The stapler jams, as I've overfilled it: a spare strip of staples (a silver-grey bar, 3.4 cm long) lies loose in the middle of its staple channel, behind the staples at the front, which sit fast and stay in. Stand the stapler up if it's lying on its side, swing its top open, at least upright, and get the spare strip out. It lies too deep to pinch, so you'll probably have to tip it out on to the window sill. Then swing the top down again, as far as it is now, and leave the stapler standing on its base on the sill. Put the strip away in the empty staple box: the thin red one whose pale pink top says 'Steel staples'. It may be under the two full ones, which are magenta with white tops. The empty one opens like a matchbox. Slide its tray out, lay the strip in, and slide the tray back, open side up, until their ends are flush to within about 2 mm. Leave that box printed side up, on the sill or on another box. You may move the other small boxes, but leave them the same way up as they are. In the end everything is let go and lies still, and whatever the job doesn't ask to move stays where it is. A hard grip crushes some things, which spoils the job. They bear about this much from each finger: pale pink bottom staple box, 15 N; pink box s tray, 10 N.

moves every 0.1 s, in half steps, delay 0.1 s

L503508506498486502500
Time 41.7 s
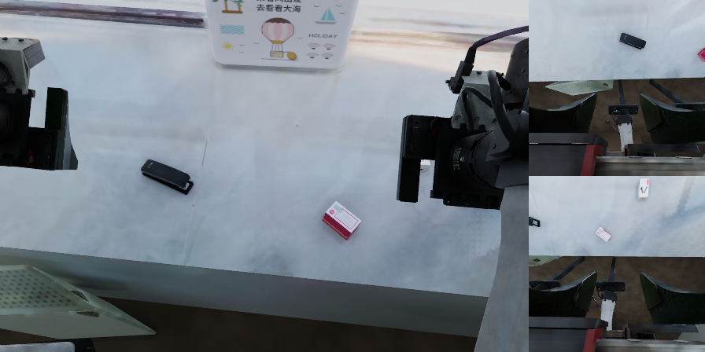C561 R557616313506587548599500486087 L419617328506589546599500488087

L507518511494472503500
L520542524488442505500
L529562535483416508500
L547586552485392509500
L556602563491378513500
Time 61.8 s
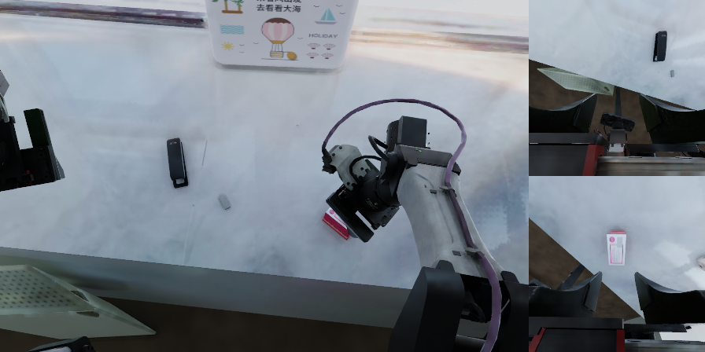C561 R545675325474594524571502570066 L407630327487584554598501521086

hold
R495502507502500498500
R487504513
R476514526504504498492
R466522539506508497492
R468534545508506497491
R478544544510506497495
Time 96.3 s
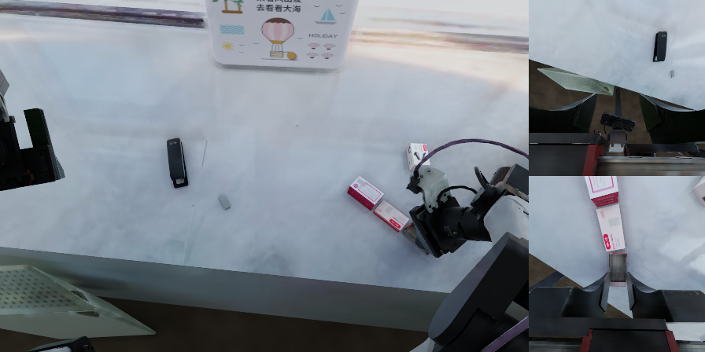C561 R580687321472588538583502556033 L407630327487584553598501521086

R496506504
R496508504
R496508504
R498508504
R500508504
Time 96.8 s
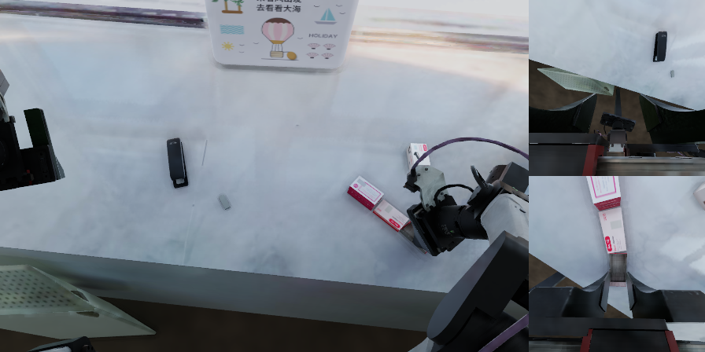C561 R579687322472588538583503556033 L407630327487584553598501521086

R504508502
R504508502
R504506502
R504508502
R502508500
R502508498
R500506498
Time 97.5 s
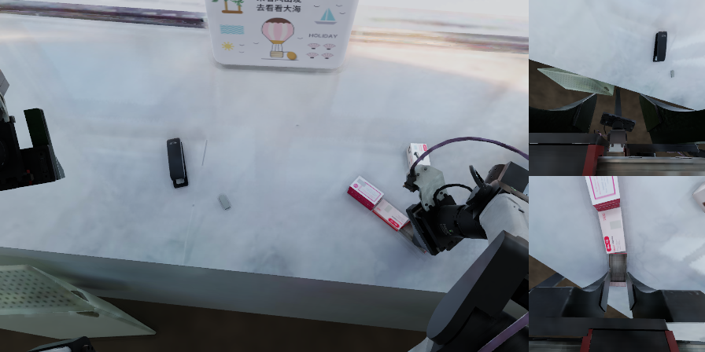C561 R579688322472588538583502556033 L407630327487584553598501521086

hold
hold
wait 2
R498500498498500500500
R498500498496500498500
R498500498494500497500
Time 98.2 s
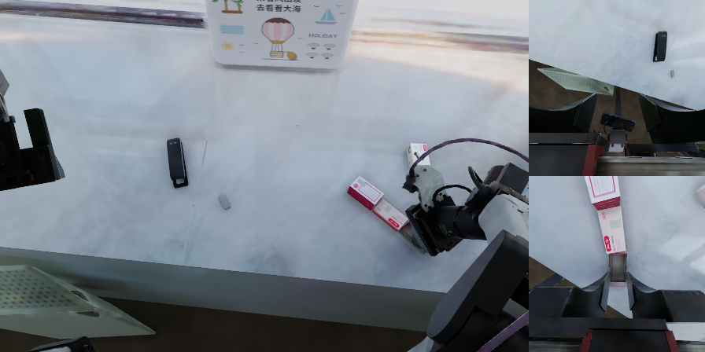C561 R579688322473588538583502555033 L407630327487584553598501521086

R500500498493500495500
R502500498491500495500
R502498498491502493500
R502496502491502495500
R500494504494500497500
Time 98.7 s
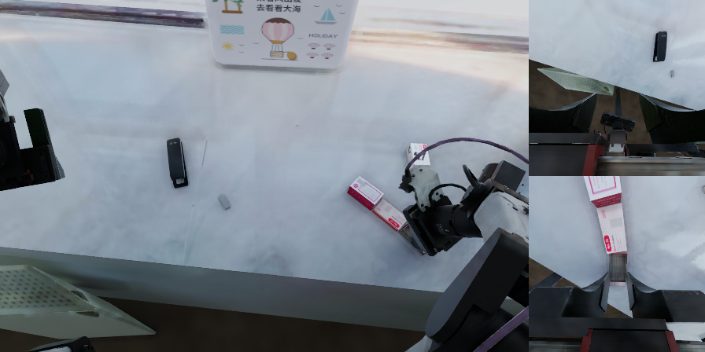C561 R579689321476591534583501555033 L407630327487584553598501521086

R499492508
R499490510500500498500
R501488510
R503488508
R505486508
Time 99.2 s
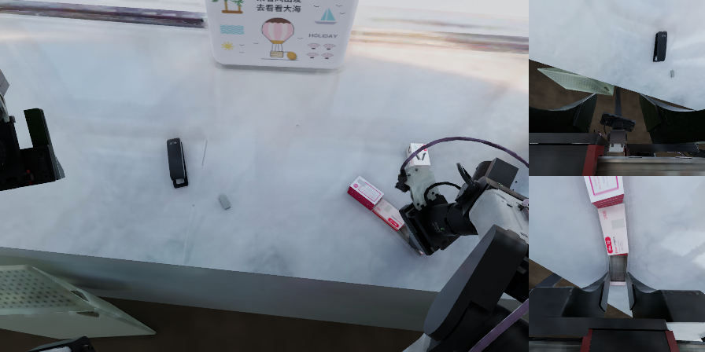C561 R578690321476591533584502555033 L407630327487584553598501521086

R507486507
R507486507
R505486508
R502490504
R500494500
R498496498
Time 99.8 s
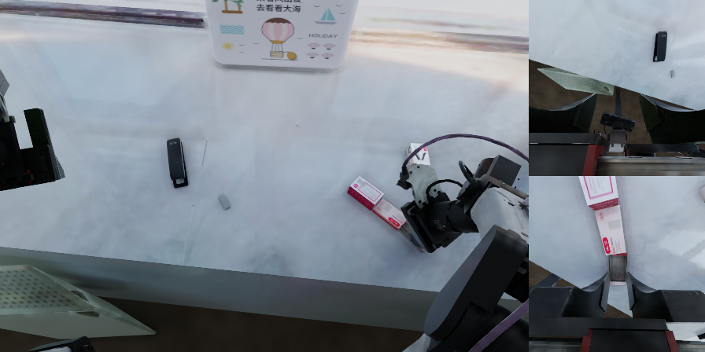C561 R579689322477591534584501555033 L407630327487584553598501521086

R498496498
hold
hold
hold
hold
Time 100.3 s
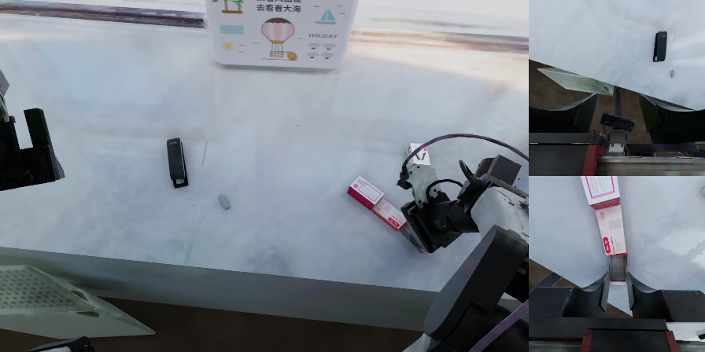C561 R579689322477591533583501555033 L407630327487584553598501521086

hold
R500498502
R498498502
R496498504
R496498504
R497500506
R499502506
R503504506
R504506504
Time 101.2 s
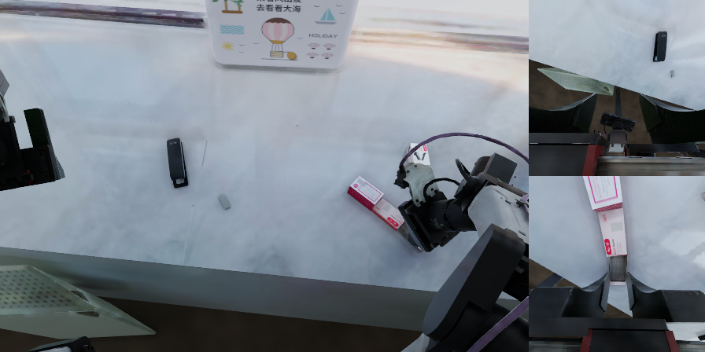C561 R578689323476591533583502555033 L407630327487584553598501521086

R502506502
R500506500
R500506498
R498506496
R498506496
R499506494
R499506494
R499506494
R497506494
R499506494
R500504498
R504498504
R504496504
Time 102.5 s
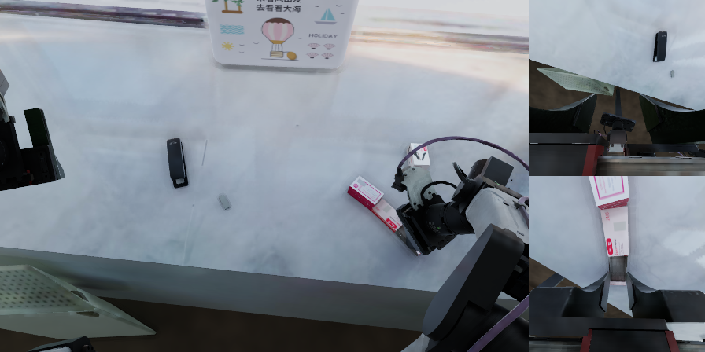C561 R577690321476592532583503555033 L407630327487584553598501521086

R504496504
R502498502
hold
hold
hold
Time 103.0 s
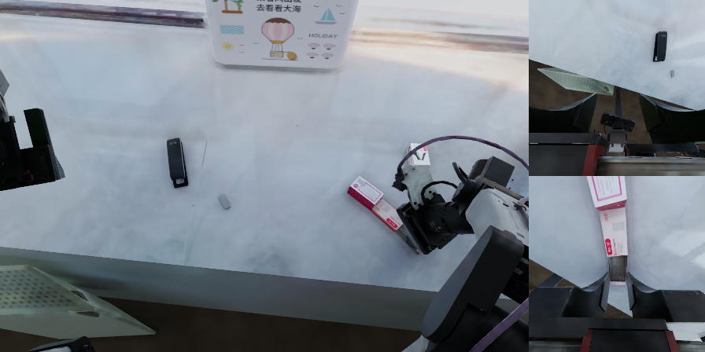C561 R577690322477591533583502555033 L407630327487584553598501521086

hold
R502502500
hold
R502504500
R498504498
R494504499
R494504497
R498500496
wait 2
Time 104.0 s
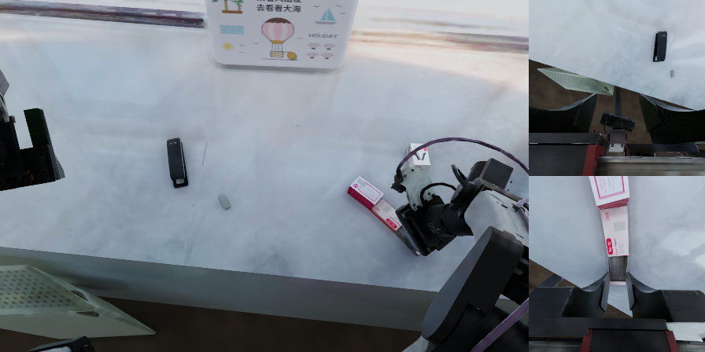C561 R577690321476592533583502555033 L407630327487584553598501521086

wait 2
R498500500
R496500502500498500500
R494500505500496500500
R495500507500492500500
R493500511500488500500
R491500513500484500500
R492498519500482500500
R494498521500482502500
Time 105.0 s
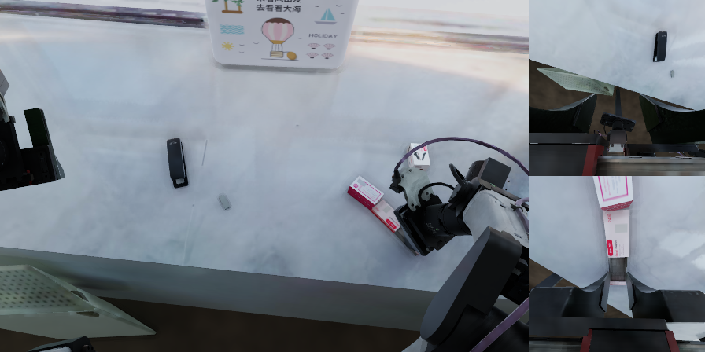C561 R576690322476591533581501558033 L407630327487584553598501521086

R494500521500488502500
R489506515496492504500
R487512509495494507500
R491512507494494505500
R492512505495496507500
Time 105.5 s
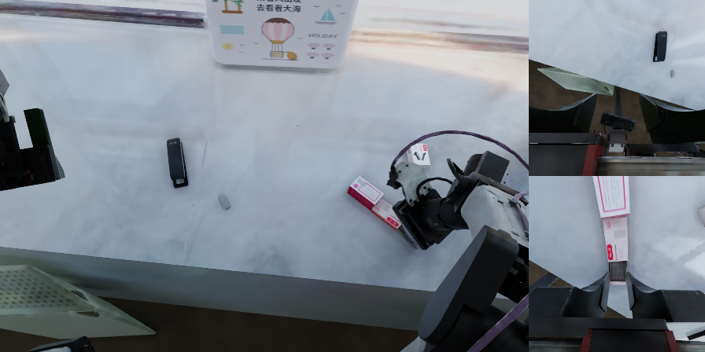C561 R576689324477591534579498561033 L407630327487584553598501521086

R494512505495496507500
R494512505495496507500
R494512505495496507500
R492512501494496505500
R490510499496496504500
R492504499
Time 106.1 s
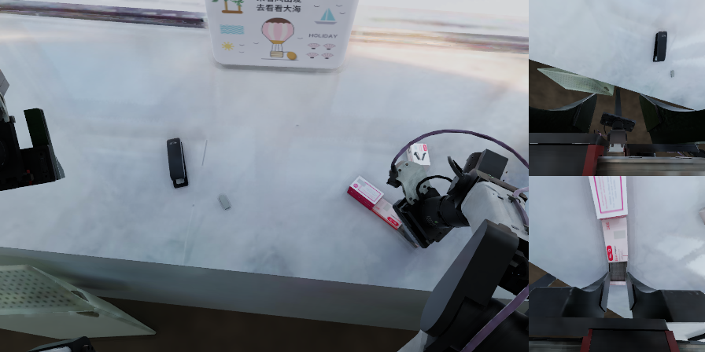C561 R576690325475592532579500561033 L407630327487584553598501521086

R496500500
hold
hold
hold
hold
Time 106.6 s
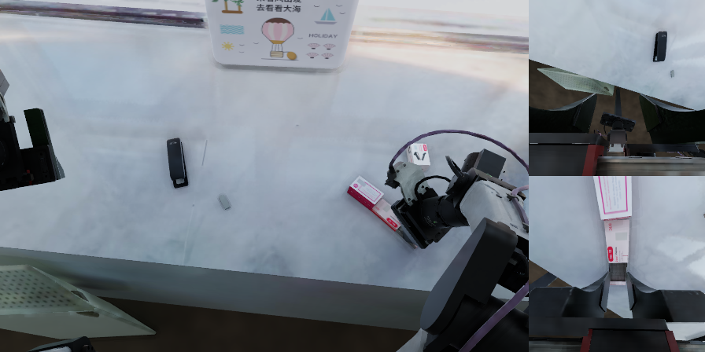C561 R575690325474592531578501562033 L407630327487584553598501521086

hold
hold
hold
hold
R500502504504500502500
R501502508509500505500
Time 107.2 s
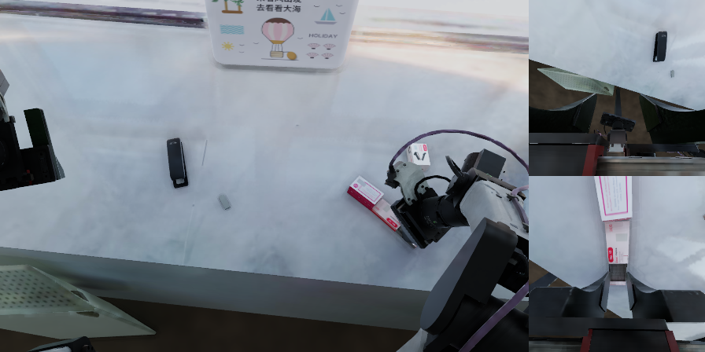C561 R575690325474591531578501562033 L407630327487584553598501521086

R500504504507500505500
R500508500504500504500
R502508500504500502514
R504506498502502500514
R504506498502502500509
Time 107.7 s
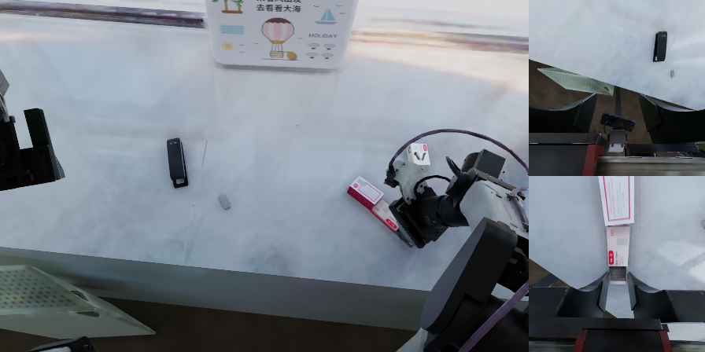C561 R573690326470590533577502563046 L407630327487584553598501521086

R506508497
R506506497
R506508497
R506508497
R502506498
R500506498
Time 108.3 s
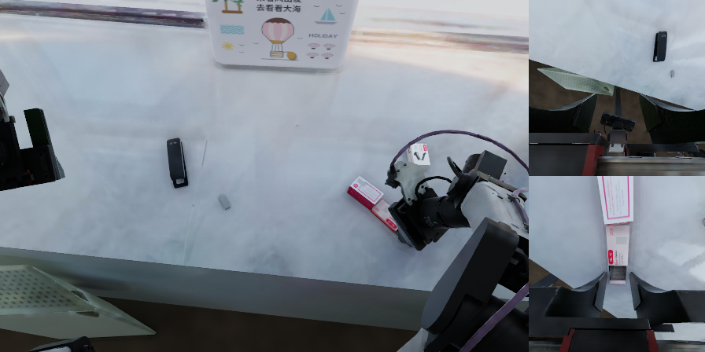C561 R574690325471590533578502563046 L407630327487584553598501521086

hold
hold
hold
hold
R500500498500500500492
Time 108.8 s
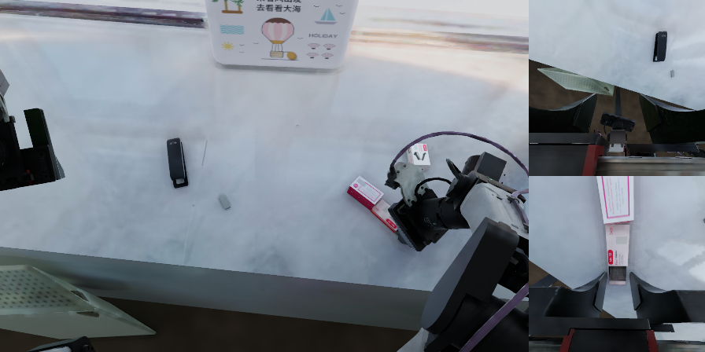C561 R574691325471590533578502563046 L407630327487584553598501521086

R500500498500500500492
R500500498500500500494
hold
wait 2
R500498500500500500493
R500498500500500500493
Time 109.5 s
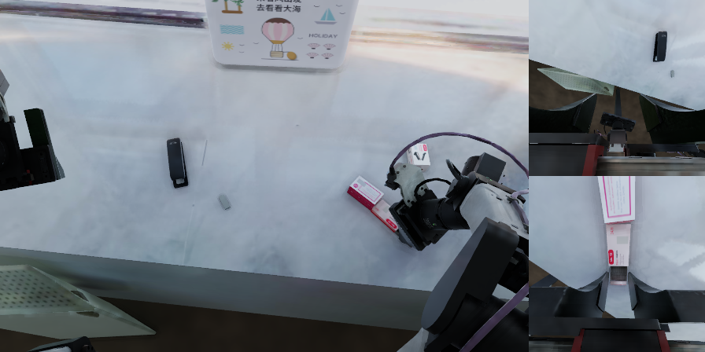C561 R574691325471590533578502563036 L407630327487584553598501521086

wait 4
R502498500
R506498499
R508498497
R508498495
R508498495
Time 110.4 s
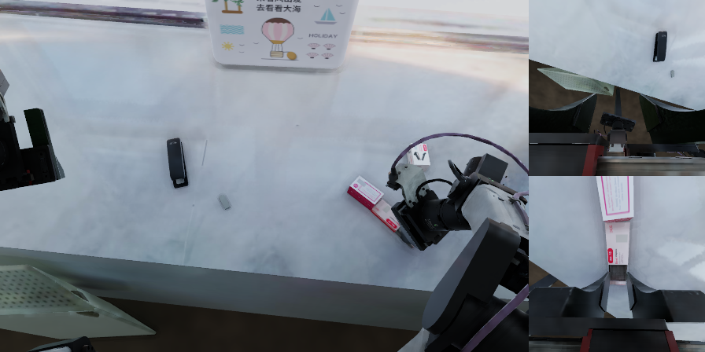C561 R575691325471590534578502562033 L407630327487584553598501521086

R505500493
R501500494
R500500496
R498500496
R498498496
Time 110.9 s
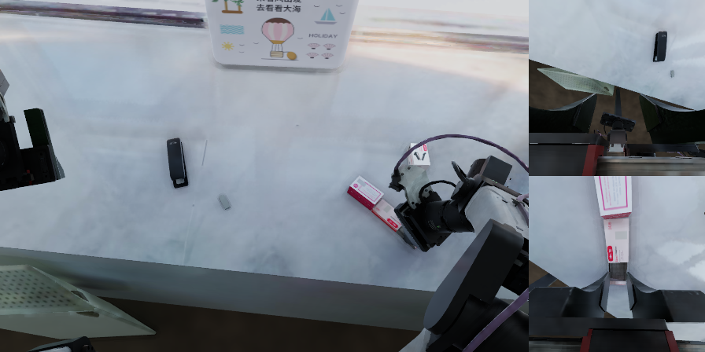C561 R576691324471589534578501563033 L407630327487584553598501521086

R498498496
hold
hold
R498498496
hold
R498498496
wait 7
